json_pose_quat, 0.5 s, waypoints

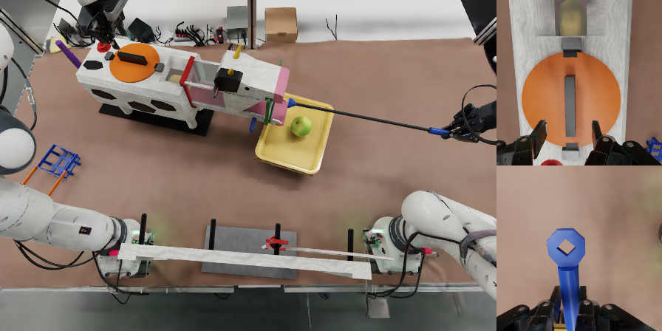R 306 -641 288, 8 33 -94, -97 25 0, 21. L 583 441 434, 0 0 -100, -97 25 0, 51. Camera -85 10 1040, 35 2 -94, 0 -100 -2
{"right": {"position": [0.306, -0.641, 0.288], "rotation": [0.135, -0.603, 0.779, 0.106], "gripper": 0.021}, "left": {"position": [0.583, 0.441, 0.434], "rotation": [0.002, -0.612, 0.791, -0.001], "gripper": 0.051}}

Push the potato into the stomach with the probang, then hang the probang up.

{"right": {"position": [0.358, -0.450, 0.288], "rotation": [0.136, -0.602, 0.779, 0.107], "gripper": 0.000}}
